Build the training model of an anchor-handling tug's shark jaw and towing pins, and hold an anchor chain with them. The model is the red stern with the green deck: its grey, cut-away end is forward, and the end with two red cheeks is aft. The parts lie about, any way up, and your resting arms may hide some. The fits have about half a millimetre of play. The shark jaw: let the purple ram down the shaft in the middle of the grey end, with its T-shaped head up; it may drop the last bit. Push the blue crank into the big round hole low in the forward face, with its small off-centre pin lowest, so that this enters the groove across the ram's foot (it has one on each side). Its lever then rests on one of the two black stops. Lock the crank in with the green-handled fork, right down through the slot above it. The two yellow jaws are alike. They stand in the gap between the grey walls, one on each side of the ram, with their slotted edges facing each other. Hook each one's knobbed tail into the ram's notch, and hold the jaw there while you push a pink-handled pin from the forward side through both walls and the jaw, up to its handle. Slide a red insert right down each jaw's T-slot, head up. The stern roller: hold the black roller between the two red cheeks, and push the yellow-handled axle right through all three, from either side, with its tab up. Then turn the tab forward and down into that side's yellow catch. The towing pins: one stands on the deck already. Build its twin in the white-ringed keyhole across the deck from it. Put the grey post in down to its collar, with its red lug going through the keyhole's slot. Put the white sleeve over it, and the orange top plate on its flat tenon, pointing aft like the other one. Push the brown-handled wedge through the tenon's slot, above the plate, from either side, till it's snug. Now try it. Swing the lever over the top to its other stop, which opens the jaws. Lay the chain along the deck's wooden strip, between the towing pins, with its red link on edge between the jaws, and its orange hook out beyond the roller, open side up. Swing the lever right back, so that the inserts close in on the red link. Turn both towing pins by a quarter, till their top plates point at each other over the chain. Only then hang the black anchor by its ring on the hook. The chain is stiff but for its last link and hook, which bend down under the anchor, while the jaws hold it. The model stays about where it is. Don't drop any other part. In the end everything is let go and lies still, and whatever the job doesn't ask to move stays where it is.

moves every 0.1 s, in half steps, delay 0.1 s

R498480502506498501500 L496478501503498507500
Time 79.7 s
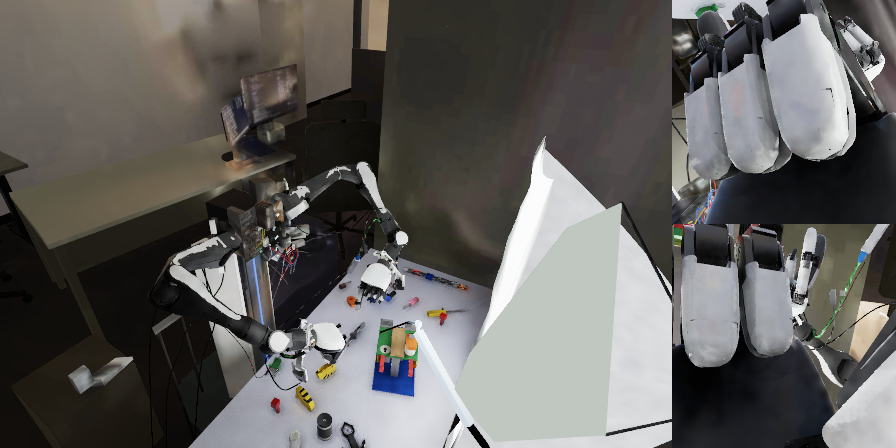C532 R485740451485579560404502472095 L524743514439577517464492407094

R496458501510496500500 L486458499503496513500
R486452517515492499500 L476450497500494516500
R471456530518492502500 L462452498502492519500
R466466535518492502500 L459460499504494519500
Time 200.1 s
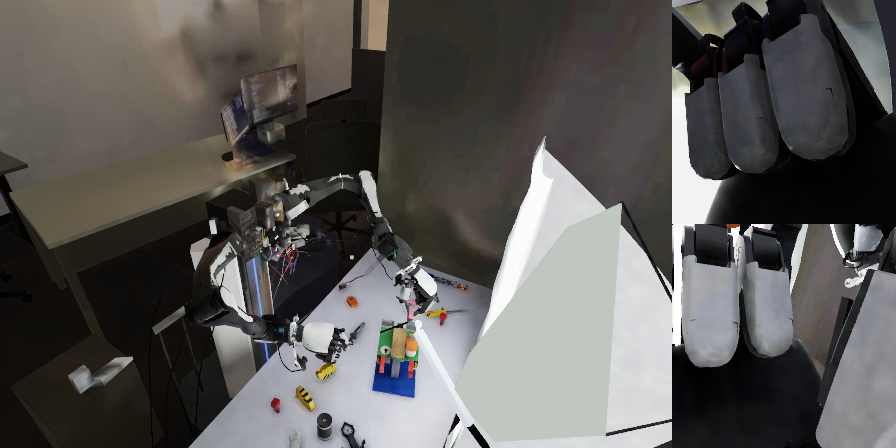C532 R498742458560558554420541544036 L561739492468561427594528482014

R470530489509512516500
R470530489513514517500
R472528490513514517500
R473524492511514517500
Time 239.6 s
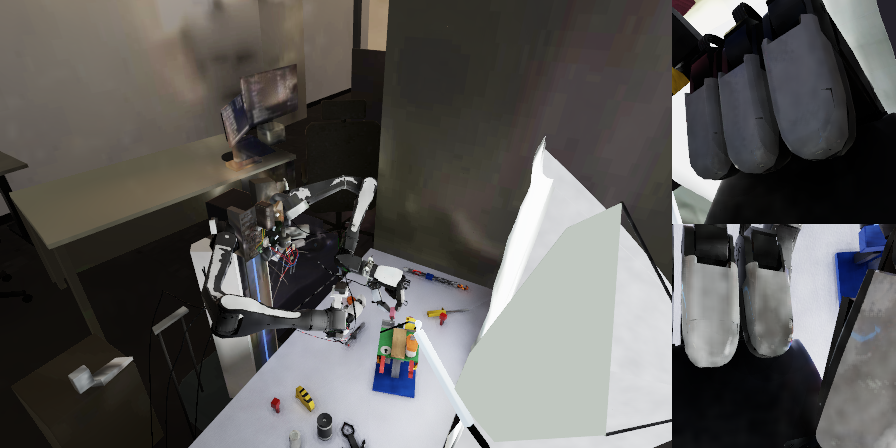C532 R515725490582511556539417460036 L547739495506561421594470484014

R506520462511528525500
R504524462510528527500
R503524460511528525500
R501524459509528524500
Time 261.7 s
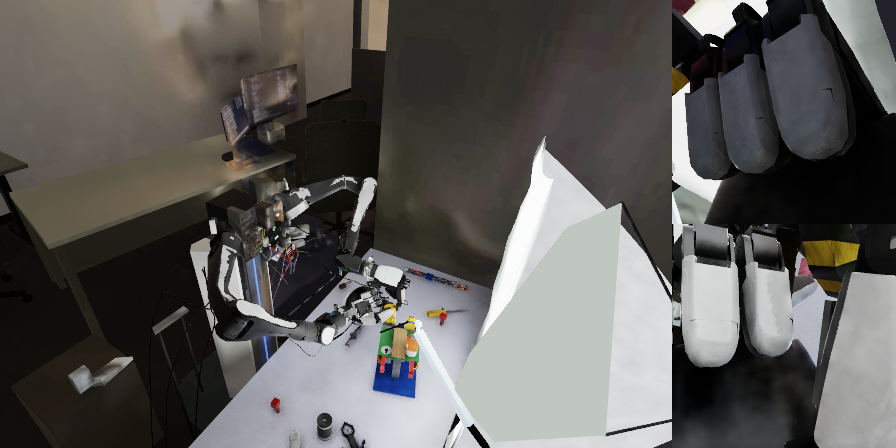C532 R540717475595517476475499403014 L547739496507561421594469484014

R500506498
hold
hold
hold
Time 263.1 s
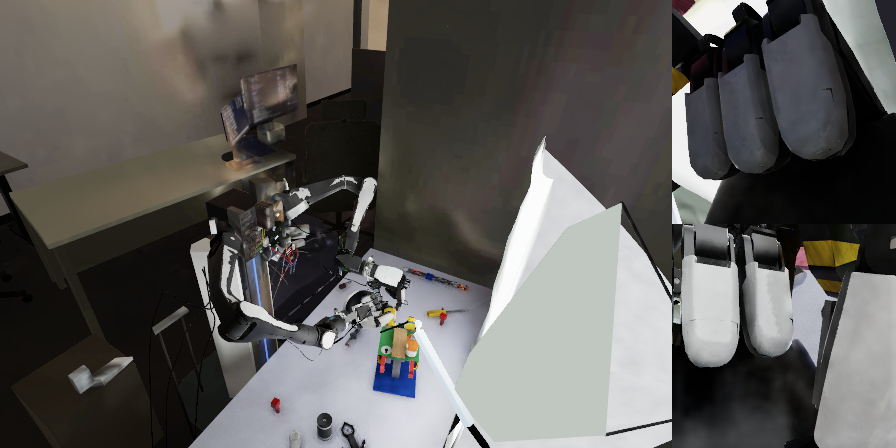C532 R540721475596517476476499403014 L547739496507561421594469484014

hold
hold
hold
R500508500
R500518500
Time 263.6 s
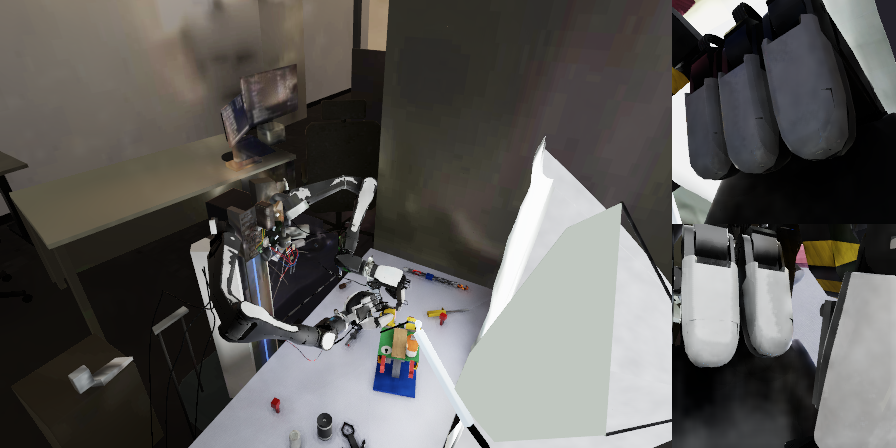C532 R540722475596517476476499403014 L547739496507561421594469484014

R500524500
R500526500
R500516500
R502512500
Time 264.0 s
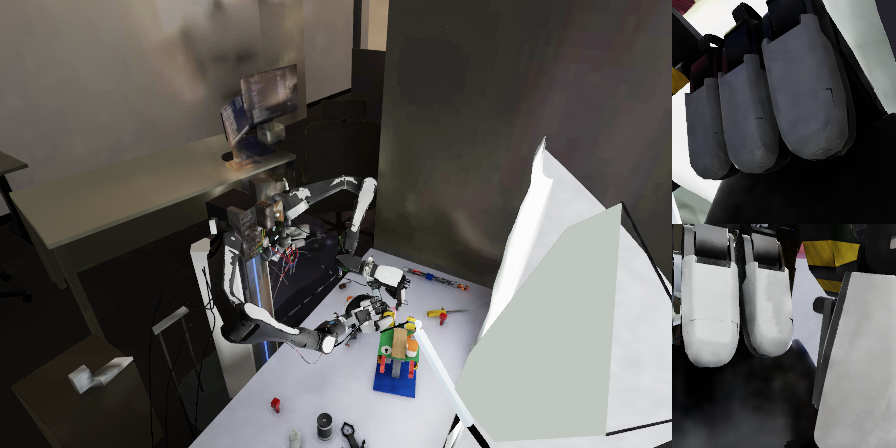C532 R540726475596517477476498403014 L547739496507561421594469484014

R502510500
R506506499
R511502498
R511498498
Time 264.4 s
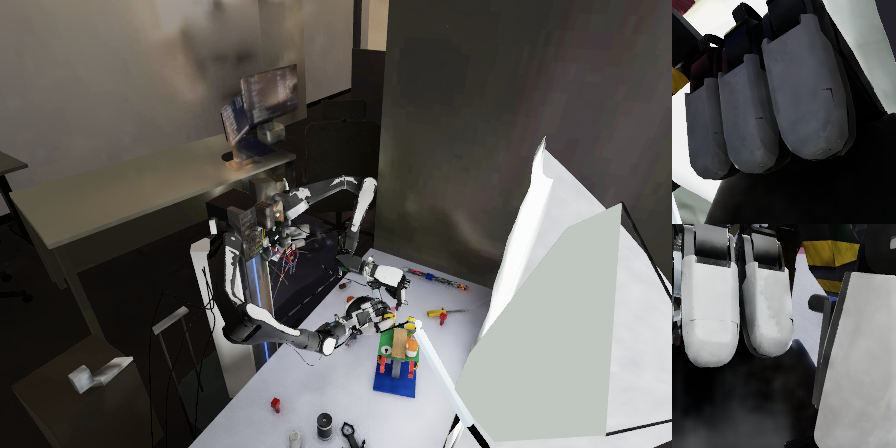C532 R540727474596517476476498403014 L547739496507561421594469484014

R511498498
R513498497
R513498497
R511498498
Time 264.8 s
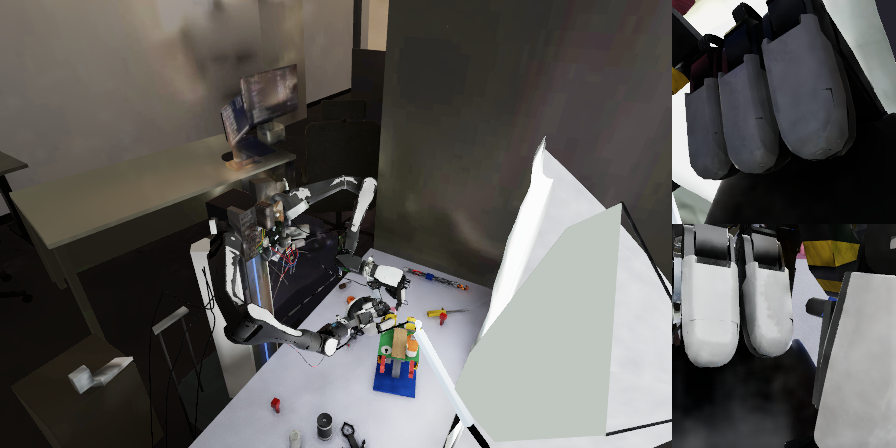C532 R541727474596517477477498403014 L547739496507561421594469484014

R509498498
R509498498
R507498497
R507498497
R507498497
R507498497
R505498497
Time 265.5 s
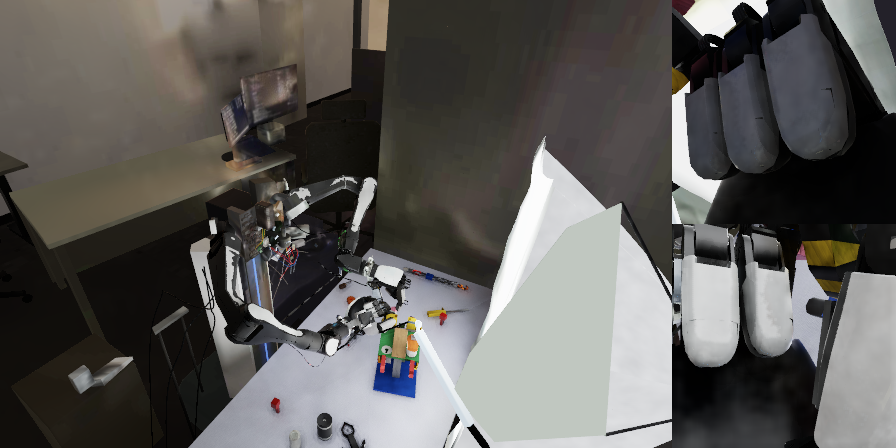C532 R542727475596517477477498403014 L547739496507561421594469485014

R503498497
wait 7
R503500497
R505500497
R507500497500502498490
R507500497
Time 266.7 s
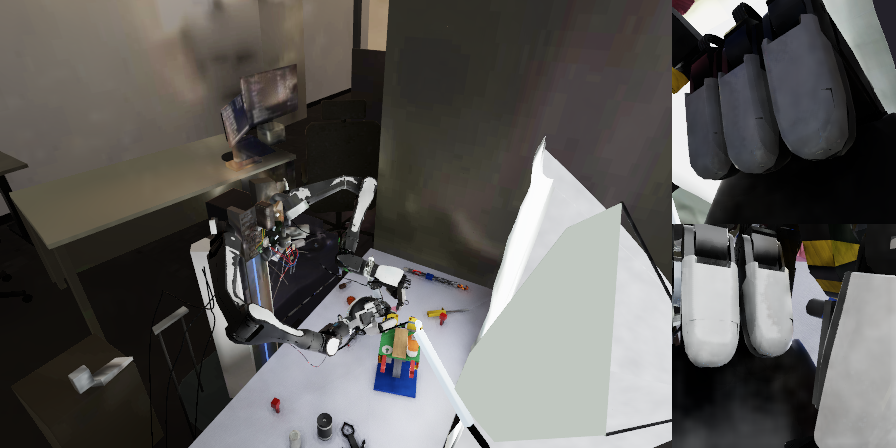C532 R543727475596517477477498403014 L548738496507561421594469485014

R507502497
R507502497500504500490 L495500497
R505502497 L495500497
R503504497 L495502497
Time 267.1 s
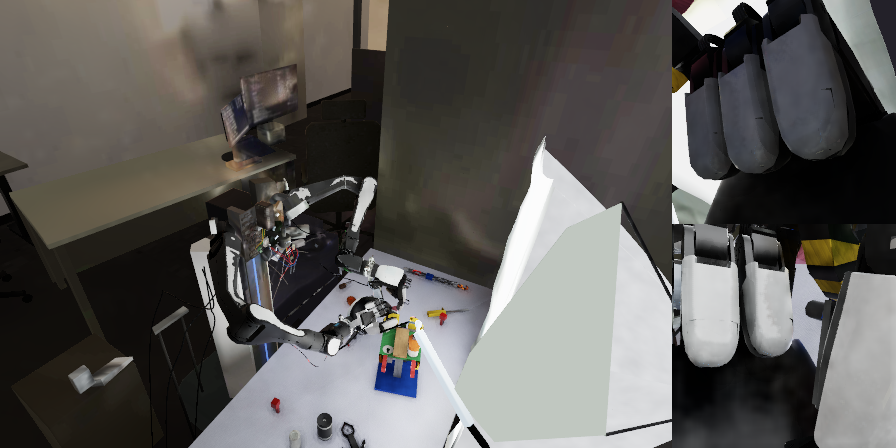C532 R544727475596515476476498403014 L548738496508561421594468485014

R503502497 L495502497
R503502497 L495502497
R503502497 L495502497
R501504496 L497502497
R503502497 L497502497
R503502497 L497502497
R501502496 L497500497
R501504496
R501502496
R501504496
R501504496
R503504497
R507506497502502502490
R507506495
R509508496
R509508496
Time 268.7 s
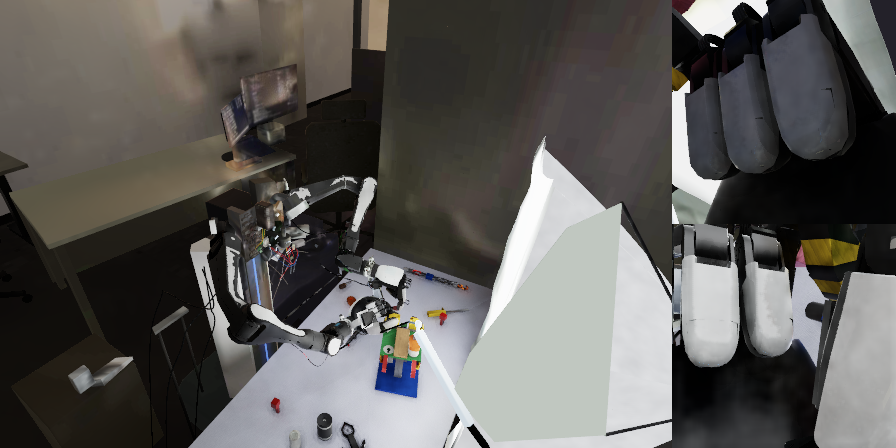C532 R544727475596515476476499403014 L548738496508561421594469485014

R509510498
R507510497
R505510497
R502510498
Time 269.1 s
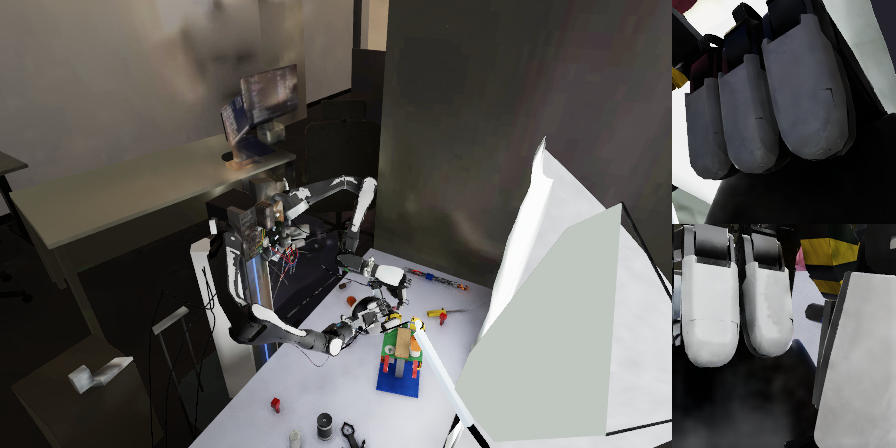C532 R545727474596515476476499403014 L548738496508561421594469485014

R502510498
R503510497
R502510498
R502510498
R502510498
R502510498
R502510498
R502510498
R502510498
R502510498
R502510498
R504510499
R506510499
R509512498
R509512498
R509514498
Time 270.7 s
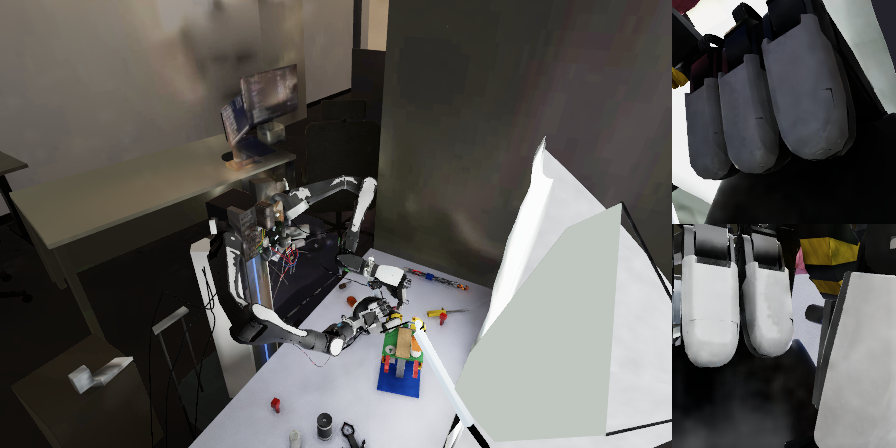C532 R546727474596514476475499403014 L548738496508561421594469485014

R506514499
R504514499
R502514498
R502514498
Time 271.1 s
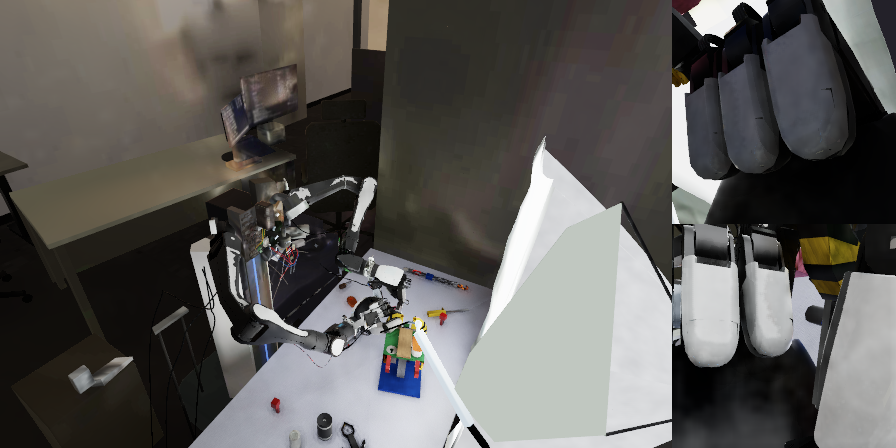C532 R547727474596514476476499403014 L548738496508561421594469485014

R502514498
R502514498
R502514498
R502514498
R502514498
R502514498
R502514500
R502514500
R502514498
R494514499
R488514499499500506490
R484514500
R481510504
R479508504
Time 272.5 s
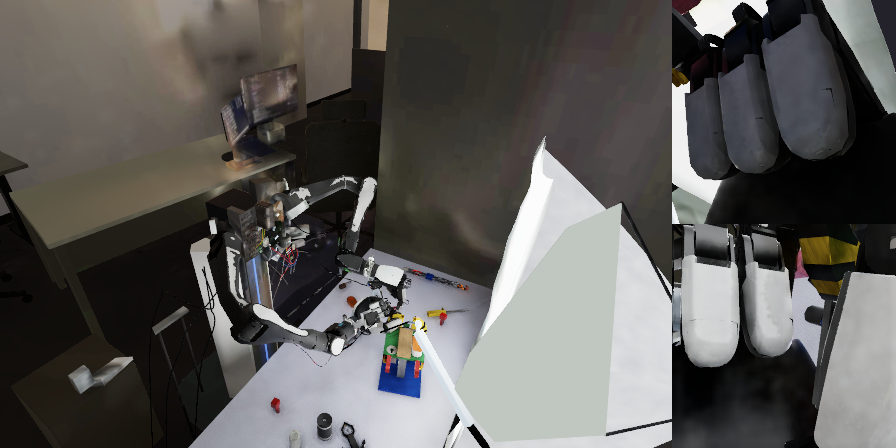C532 R547727474596515475475499403014 L548738496508561421594469485014

R476506505
R476504505
R476502505
R483492504
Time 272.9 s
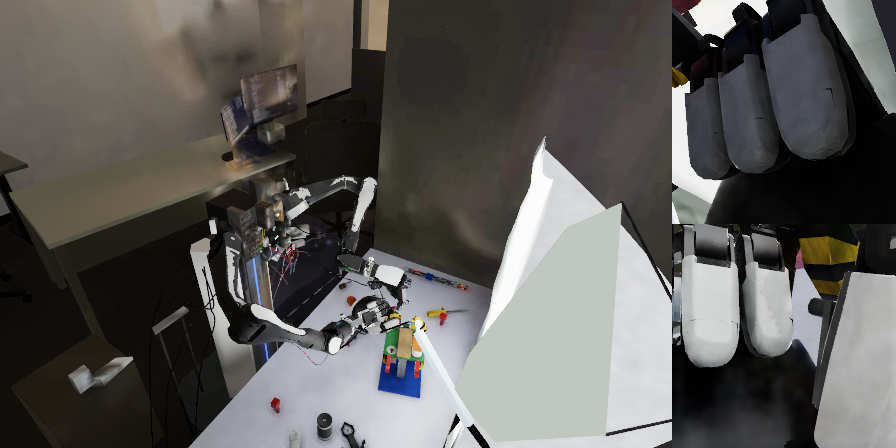C532 R544727474595517474474499403014 L548738496508561421594469485014

R489482504
R489478504
R491474502
R491476502
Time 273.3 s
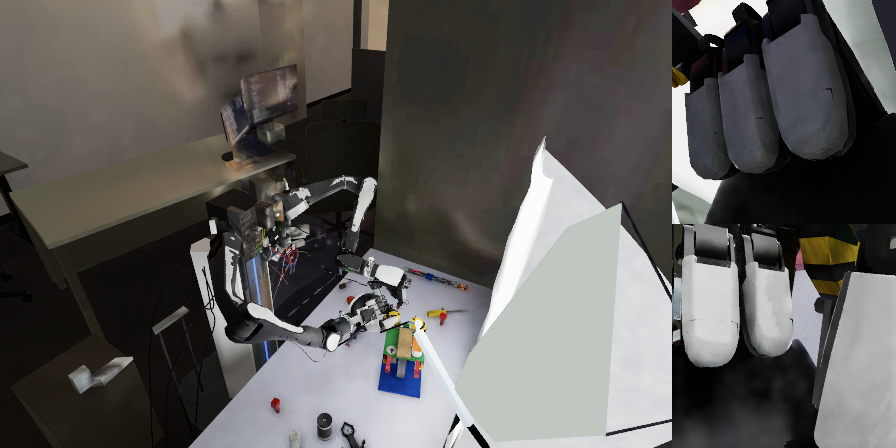C532 R544724475595518474474499403014 L548738496508561421594469485014

R491478504
R489476504
R489476504
R491476502
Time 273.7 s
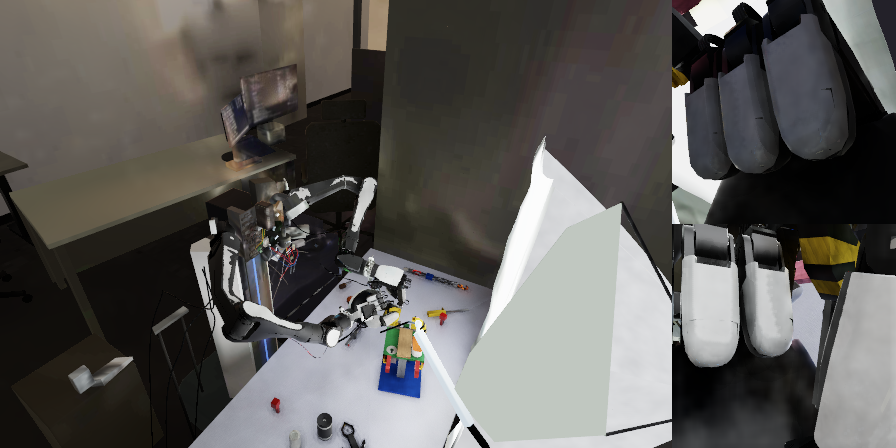C532 R544721474595518474474499404014 L548738496508561421594469485014

R491476504
R490476506
R490478508
R490486510
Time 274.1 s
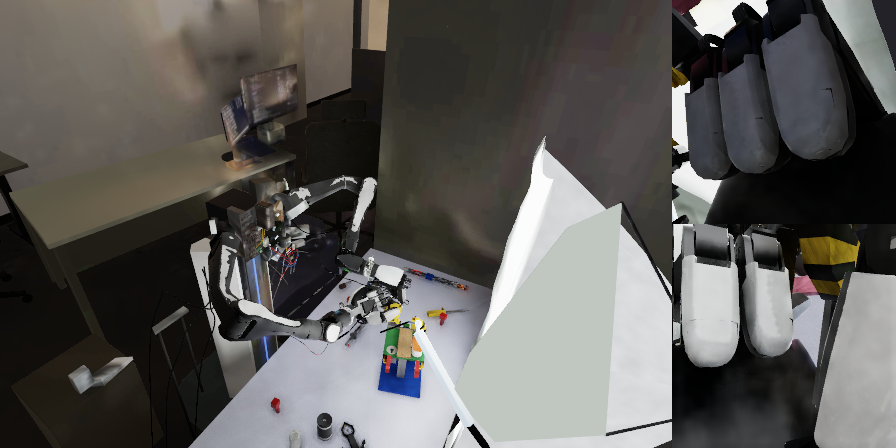C532 R544715474595518473473499404014 L548738496508561421594469485014

R488496508
R490502510
R490504510
R490504510
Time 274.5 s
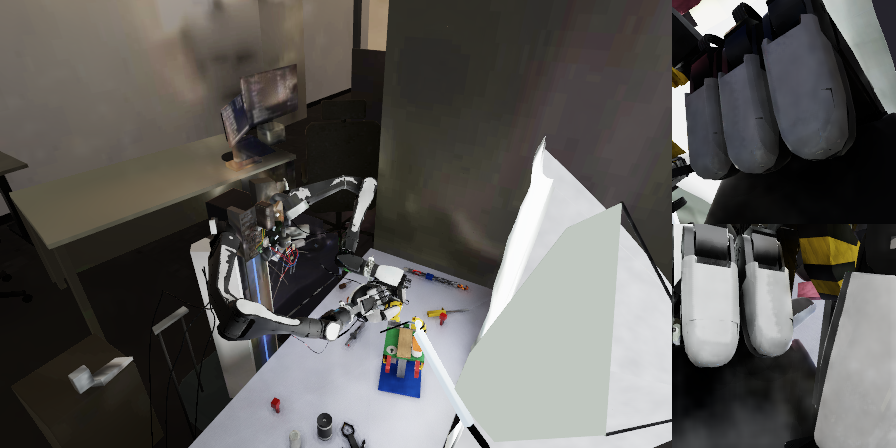C532 R544713474595517473473499404014 L548738496508561421594469485014

R490504510
R492502507
R495502503
hold
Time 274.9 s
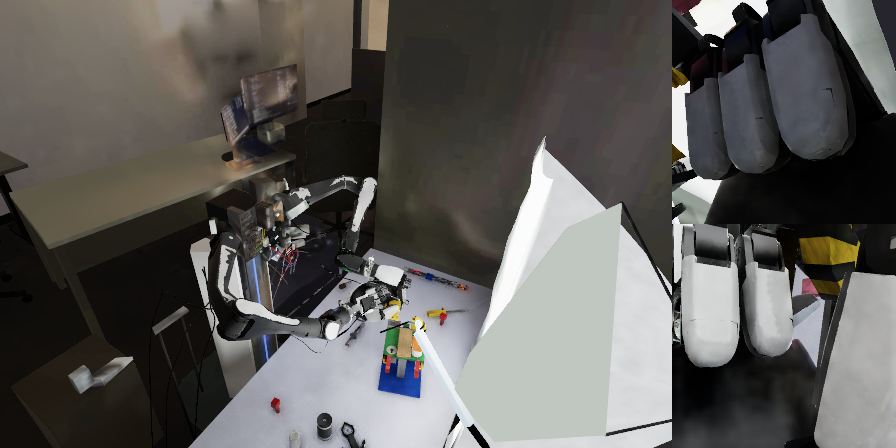C532 R543713475595517475475498403014 L548738496508561421594469485014

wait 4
R502504500501500496490
R502508498499500494490
R504512499499502496490
R505512497499502496490
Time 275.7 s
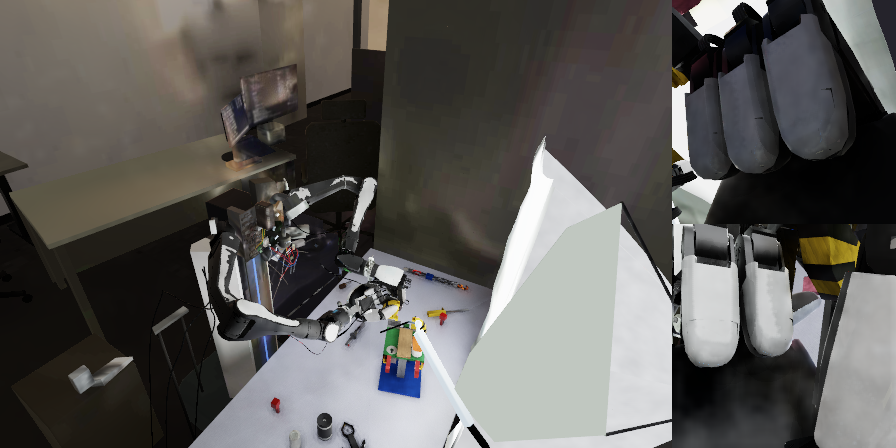C532 R542713475596514476475499403014 L548738496508561421594469485014

R504508499499500494490
R504508499497500493490
R506508499497502493490
R506508499499502494490
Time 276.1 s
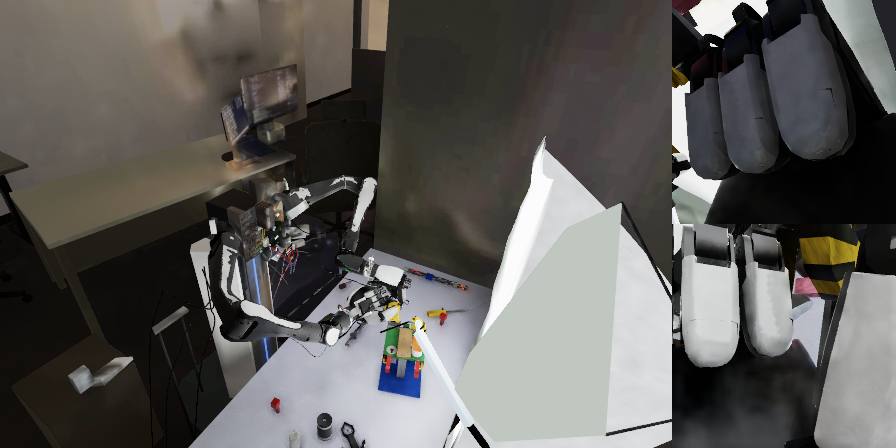C532 R543715475596509475475498403014 L548738496508561421594469485014

R504510501
R504510501498500498490
R504510499
R503510497
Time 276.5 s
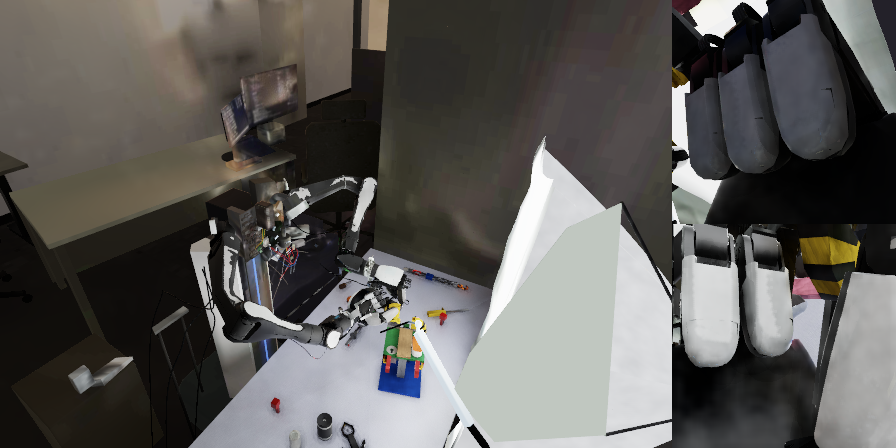C532 R543716475596506474474498403014 L548738496508561421594469485014

R502510498
R502510500
R502506500
R502504498
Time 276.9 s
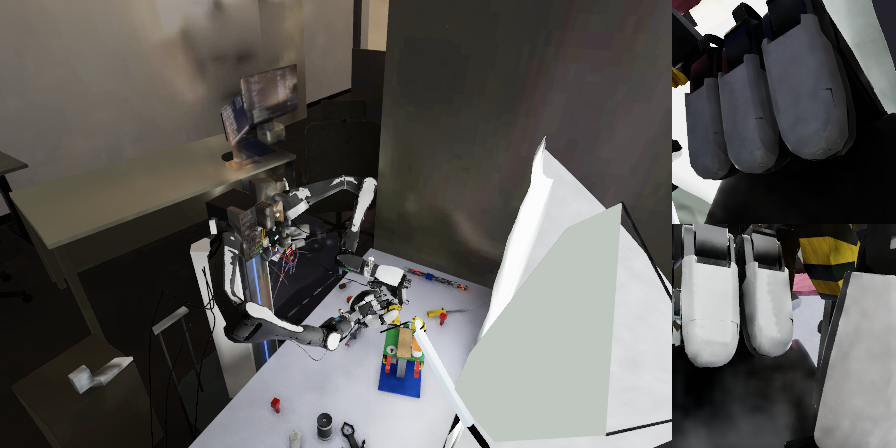C532 R543718474596506474474498403014 L548738496508561421594469485014

hold
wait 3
R502492500
R500482502500502498490
R499484504
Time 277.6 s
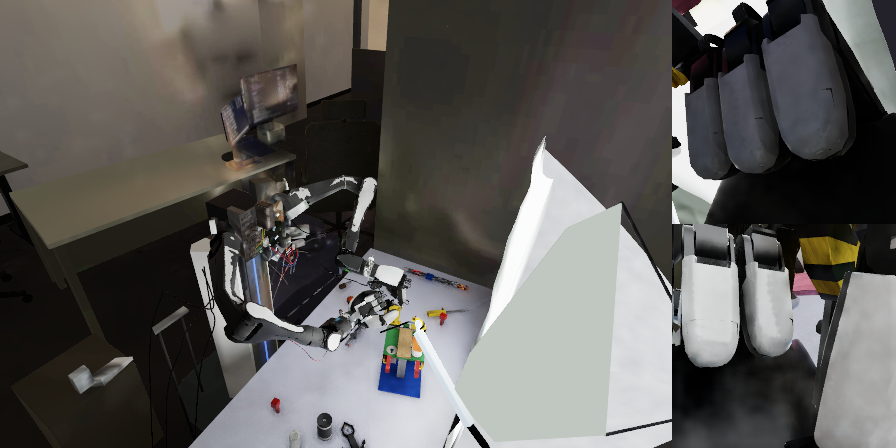C532 R544718474596506474474497403014 L548738496508561421594469485014

R501488506
R502500502
R501508496
R501510496
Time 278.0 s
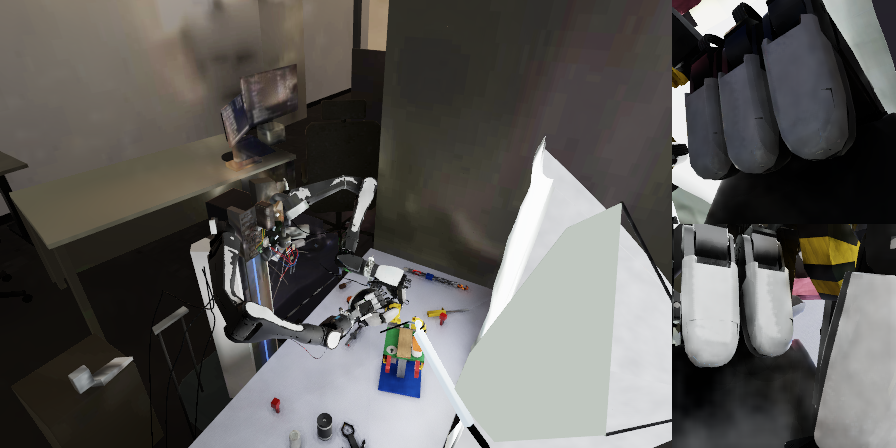C532 R544717475596505474474498404014 L548738496508561421594469485014

R500510498
R500506500
hold
hold
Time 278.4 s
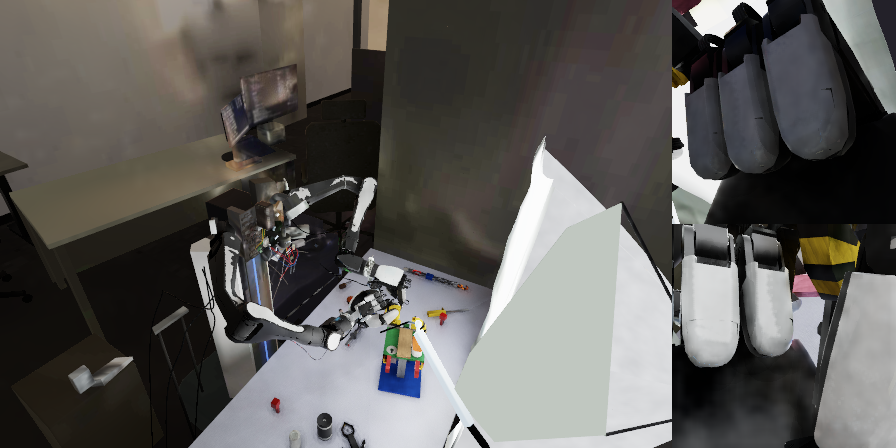C532 R544718475596505474474498404014 L548738496508561421594469485014

hold
R500504498
R500506498
R500508498
R500508500
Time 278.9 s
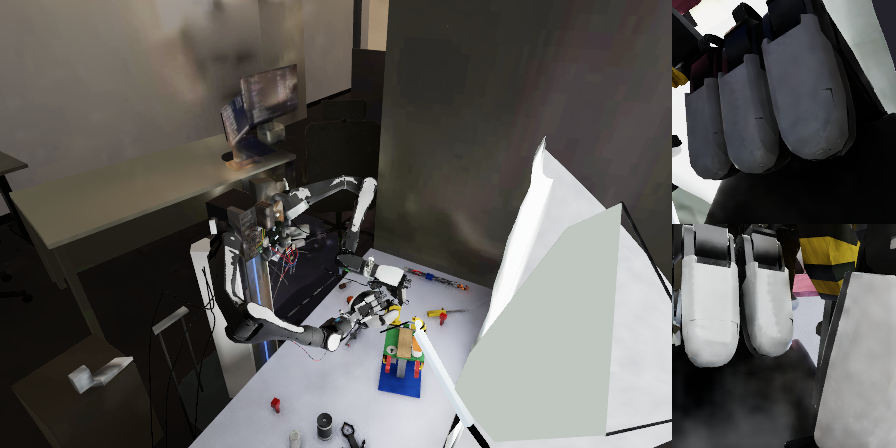C532 R544719474596505473474498404014 L548738496508561421594469485014

R500508500
R500508500
R500508500
R500508500
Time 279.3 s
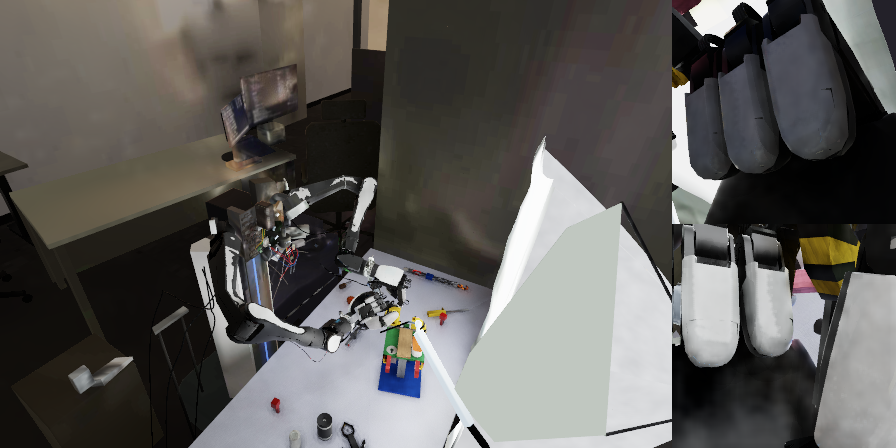C532 R544720474596505473474498404014 L548738496508561421594469485014

R500508500
R500510500
R500506500
hold
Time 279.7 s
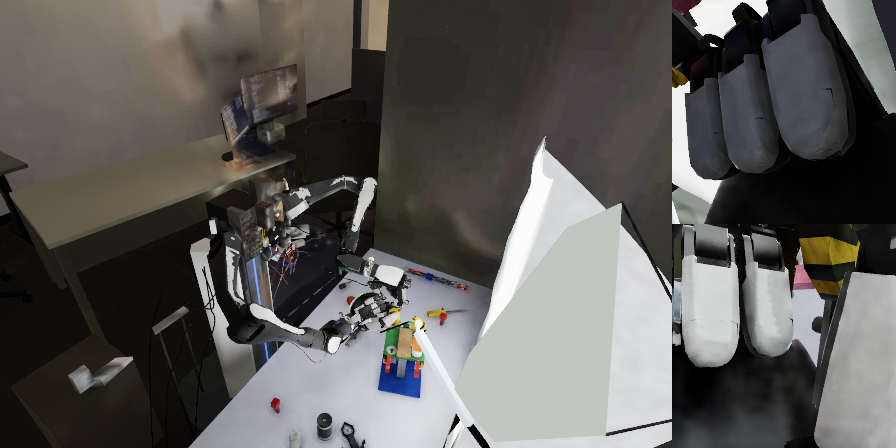C532 R544721475596505474474498404014 L548738496508561421594469485014

hold
hold
R500508498
R502516498
R502524500
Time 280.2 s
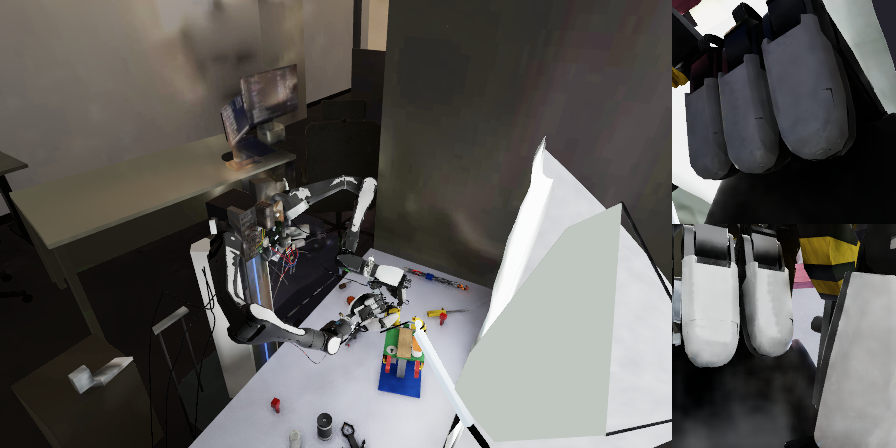C532 R544722475596505474474498404014 L548738496508561421594469485014

R500526500
R500524500
R500520500
R502516498
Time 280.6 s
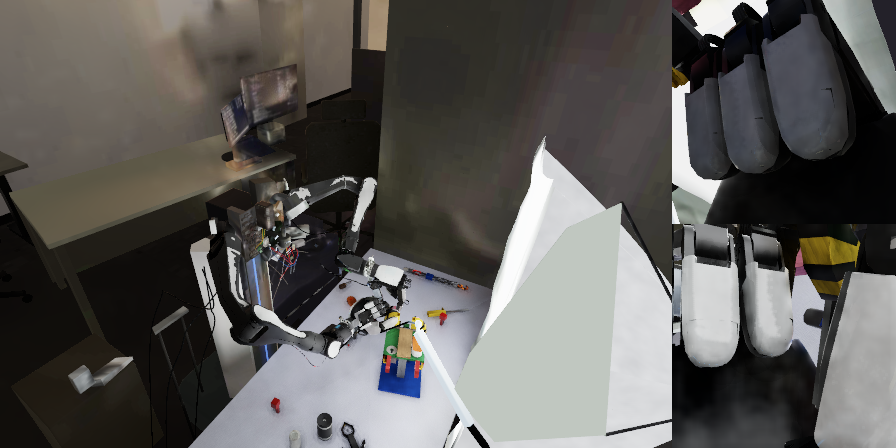C532 R544726475596505474474498404014 L548738496508561421594469485014

R502512500502500500490
R506506499
R511502498
R513504499
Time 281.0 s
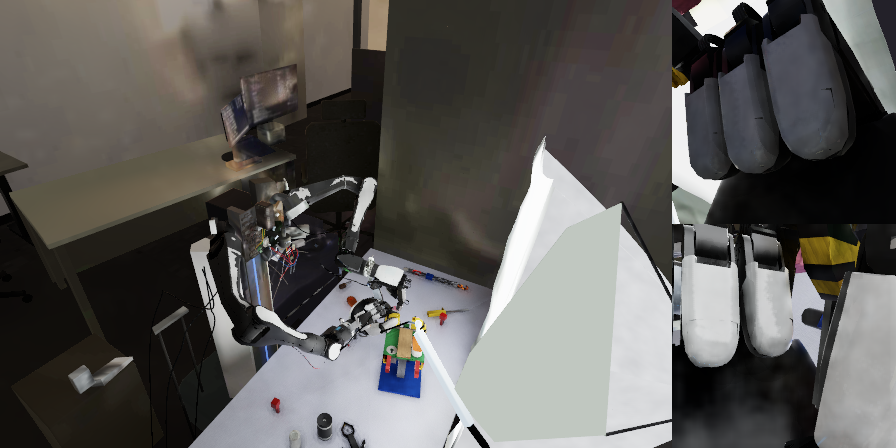C532 R544727475597503474474499403014 L548738496508561421594469485014

R513508497
R515508497
R517508496
R515508495
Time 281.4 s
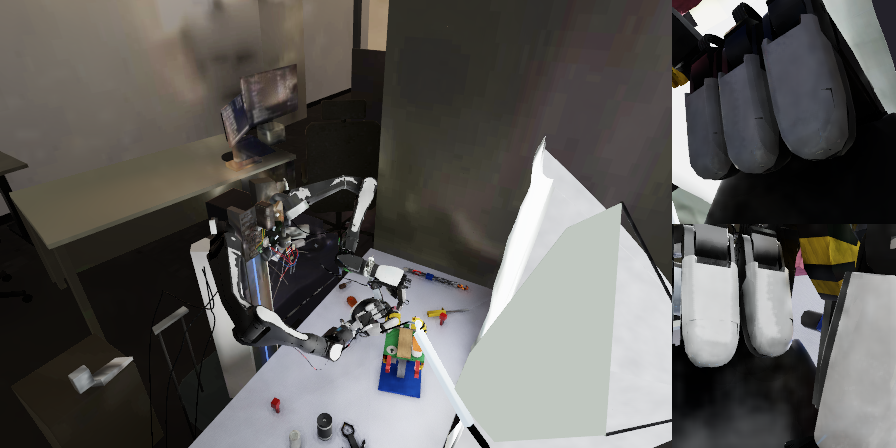C532 R545727475597502475475499403014 L548738496508561421594469485014

R515508495501504506490
R513508497501504506490
R513508497501504506490
R513508497501504506490
R513508495501504504490
R513510495501504504490
R513510497501504506490
